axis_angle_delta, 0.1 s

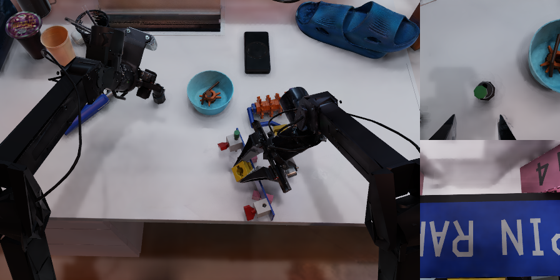R 335 -36 77, -29 74 -61, -93 -37 0, 34. L 536 198 130, 56 -22 -80, -37 -93 0, 31. Camera 17 -3 843, 46 5 -89, 5 -100 -3

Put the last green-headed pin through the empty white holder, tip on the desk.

right position: 0.0 0.0 0.0; rotation: 0.73 0.40 -0.55 0.1; gripper: 2.3
left position: 0.0 0.0 -0.1; rotation: 0.34 0.85 0.40 0.2; gripper: 3.3
